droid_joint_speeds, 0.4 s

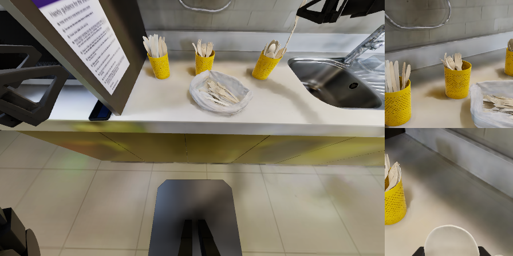R joints -91 59 85 -66 -92 39 25, 708 -323 263, 66 68 -32, 72 -69 1, 30. L joints -8 -40 40 141 81 -11 -51, 395 266 266, 82 -57 4, -57 -82 0, 99. Torso joints 80. Base. Camera 218 26 363, 51 -1 -86, 0 -100 1

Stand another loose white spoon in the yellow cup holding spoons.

[0.11, -0.05, -0.09, 0.40, 0.07, 0.32, -0.32, 0.76, 0.00, 0.00, 0.00, 0.00, 0.00, 0.00, 0.00, 0.01, 0.000, 0.000, 0.000, 0.000]
